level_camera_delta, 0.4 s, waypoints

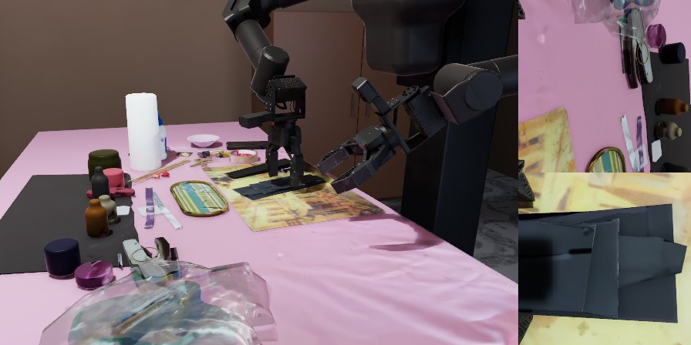R 63 393 1159, 0 100 0, -53 0 85, 92. L 120 295 860, -81 59 -8, -11 -1 99, 108. Camera 407, 0 30 95, 100 0 0

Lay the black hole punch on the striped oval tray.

R500482505500500500503
